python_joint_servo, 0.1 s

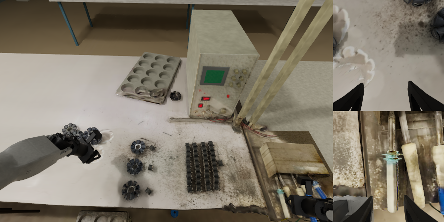R joints -28 -88 86 112 -99 -7 -27, 315 -472 89, 37 -3 -93, -11 -99 -1, 39. L joints 47 71 -84 -90 53 31 18, 518 410 106, 28 -25 -93, -67 -74 0, 55. Torso joints -44. Base. Camera 155 59 861, 65 0 -76, 1 -100 0
right.servo_j([-0.495, -1.539, 1.506, 1.953, -1.734, -0.117, -0.467])
right.gripper.move(0.039)
left.servo_j([0.816, 1.236, -1.466, -1.569, 0.933, 0.536, 0.312])
left.gripper.move(0.055)
torso.move(-0.044)
base.move(0.000, 0.000, 0.000)

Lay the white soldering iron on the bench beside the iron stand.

right.servo_j([-0.491, -1.534, 1.510, 1.939, -1.734, -0.109, -0.465])
right.gripper.move(0.040)
